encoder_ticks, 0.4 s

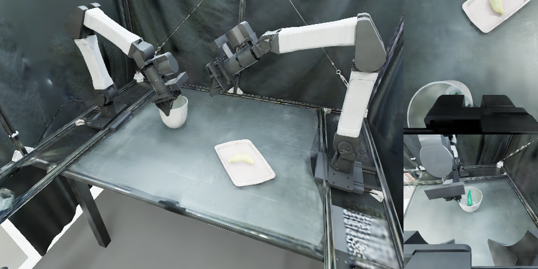R joints -3 96 81 -24 0 0, 56 -13 208, 9 77 -63, 99 -12 0, 73. L joints -3 82 52 -35 -3 2, 18 183 90, 7 -42 -90, -100 -1 -7, 5. Camera -709 -248 599, 75 29 -60, 36 -93 0
2012,3140,2974,1770,2046,2048,73,2010,2980,2642,1646,2013,2072,5

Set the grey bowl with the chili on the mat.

2012,3140,2974,1771,2046,2048,74,2097,2928,2719,1521,2050,2151,0
